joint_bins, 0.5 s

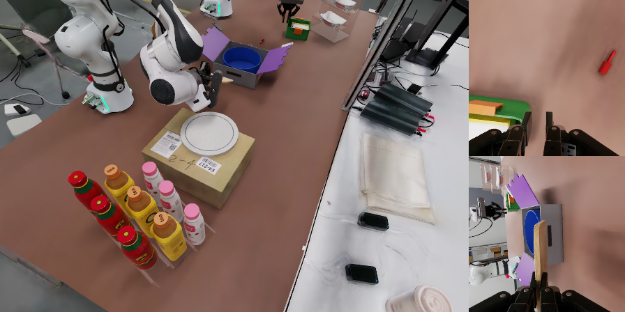R joints 6 3 -21 -135 58 98 -50, 431 -411 231, -7 88 -47, 3 -47 -88, 7. L joints -2 5 -11 -139 4 142 53, 475 436 120, -2 2 -100, -92 -38 1, 17. Camera 846 -1122 841, -22 55 -80, 90 44 6

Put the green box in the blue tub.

128 128 128 128 128 128 128 1 139 129 136 126 128 130 161 52
